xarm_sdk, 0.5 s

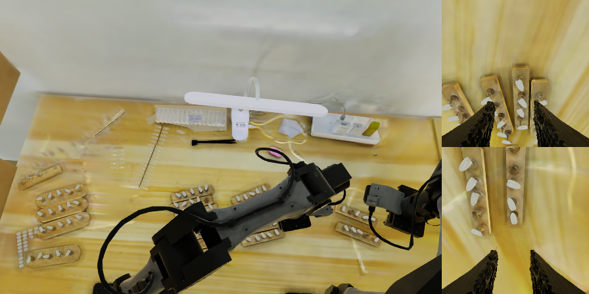R 214 -383 80, -1 1 -100, 94 -34 -1, 33. L 212 -124 63, -1 1 -100, -97 -23 1, 40. Camera 52 34 854, 39 1 -92, 5 -100 1
right.set_servo_cartesian([214.1, -383.0, 79.8, -179.4, -0.7, 70.2])
right.set_gripper_position(299)
left.set_servo_cartesian([212.3, -123.8, 62.6, 179.5, 0.5, -76.6])
left.set_gripper_position(359)

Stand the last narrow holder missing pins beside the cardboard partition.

right.set_servo_cartesian([213.9, -382.7, 80.0, -179.4, -0.7, 70.2])
right.set_gripper_position(307)
left.set_servo_cartesian([209.3, -141.2, 48.2, 180.0, 0.2, -75.0])
left.set_gripper_position(368)
